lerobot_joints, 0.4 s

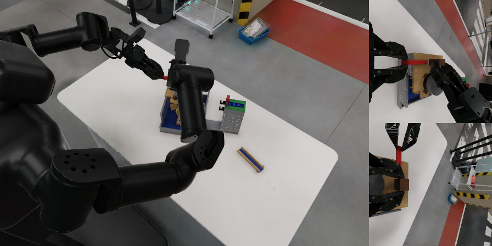R joints -59 -18 51 -84 -75 58 -34, 617 24 171, 61 34 -71, 49 -87 0, 30. L joints -52 49 -52 -95 41 41 -33, 564 122 152, 37 -65 -66, -87 -49 0, 14. Camera 17 -490 976, 42 37 -83, 65 -76 -1
{"right_j1.pos": -59.0, "right_j2.pos": -18.4, "right_j3.pos": 51.2, "right_j4.pos": -84.2, "right_j5.pos": -75.5, "right_j6.pos": 58.3, "right_j7.pos": -34.2, "right_grip.pos": 32, "left_j1.pos": -51.9, "left_j2.pos": 48.7, "left_j3.pos": -52.2, "left_j4.pos": -95.2, "left_j5.pos": 41.2, "left_j6.pos": 41.0, "left_j7.pos": -33.3, "left_grip.pos": 14}

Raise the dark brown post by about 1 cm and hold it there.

{"right_j1.pos": -60.2, "right_j2.pos": -18.8, "right_j3.pos": 51.9, "right_j4.pos": -84.2, "right_j5.pos": -77.5, "right_j6.pos": 57.6, "right_j7.pos": -35.1, "right_grip.pos": 28, "left_j1.pos": -52.1, "left_j2.pos": 48.6, "left_j3.pos": -52.1, "left_j4.pos": -95.2, "left_j5.pos": 41.2, "left_j6.pos": 41.0, "left_j7.pos": -33.3, "left_grip.pos": 0}
